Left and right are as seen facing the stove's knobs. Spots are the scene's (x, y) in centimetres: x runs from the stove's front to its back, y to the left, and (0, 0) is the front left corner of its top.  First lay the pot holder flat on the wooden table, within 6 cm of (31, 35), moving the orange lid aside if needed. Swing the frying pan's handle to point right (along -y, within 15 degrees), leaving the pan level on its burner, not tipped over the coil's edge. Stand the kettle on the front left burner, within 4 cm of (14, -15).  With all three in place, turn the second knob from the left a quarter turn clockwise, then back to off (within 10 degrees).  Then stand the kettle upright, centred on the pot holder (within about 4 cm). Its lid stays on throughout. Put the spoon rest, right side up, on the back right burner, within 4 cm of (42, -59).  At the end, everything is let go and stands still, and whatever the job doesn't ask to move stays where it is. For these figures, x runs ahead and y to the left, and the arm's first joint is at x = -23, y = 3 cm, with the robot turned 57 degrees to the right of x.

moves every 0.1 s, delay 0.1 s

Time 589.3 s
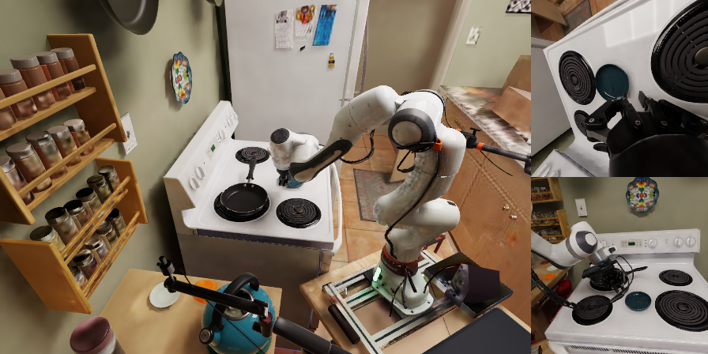C536 R528702516514590542473544415032e605585432

R501502498
R503510504
R505519510
R506527515
R505534518497500501500
R503534516496500502500
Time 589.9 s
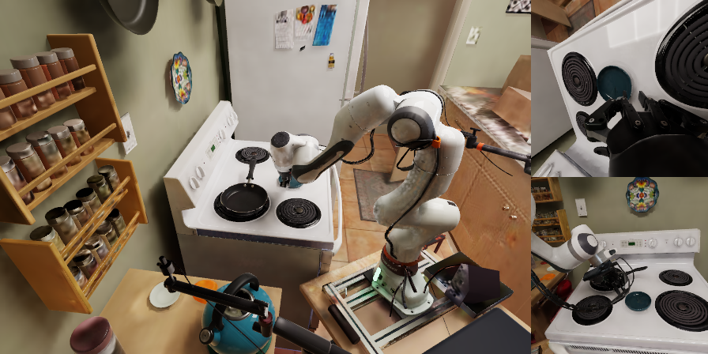C536 R530705518515588545474548416032e606586435

R500531514495500503500
R496522510496500503500
R493513506497500503500
R492507504498500502468
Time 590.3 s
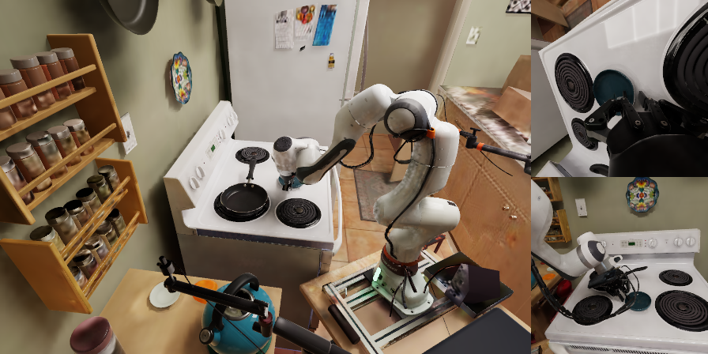C536 R532713522515589543473545415032e608587446

R493504503498500502468
R494503503499500501470
R494503502499500501481
R495503502499499501491
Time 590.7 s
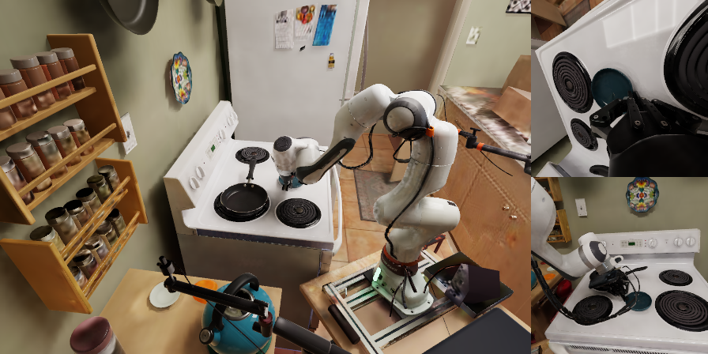C536 R531713522514589543472545415007e608588448

R497504501499500501493
R498504500499500501493
R499504499499500501493
R500503498
